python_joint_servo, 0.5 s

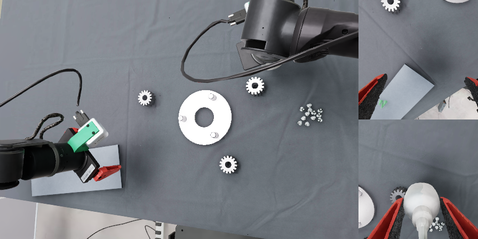R joints 29 146 -74 -22 -81 59, 477 -156 112, 19 6 -98, 28 -96 -1, 45. L joints -29 130 -31 19 86 -55, 271 205 152, 7 -10 -99, -70 -72 2, 98. Camera 298 -197 703, 8 36 -93, 3 -93 -36
right.servo_j([0.510, 2.549, -1.300, -0.380, -1.413, 1.036])
right.gripper.move(0.045)
left.servo_j([-0.509, 2.275, -0.541, 0.336, 1.505, -0.967])
left.gripper.move(0.098)

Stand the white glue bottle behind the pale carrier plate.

right.servo_j([0.502, 2.949, -1.557, -0.403, -1.468, 1.146])
right.gripper.move(0.024)
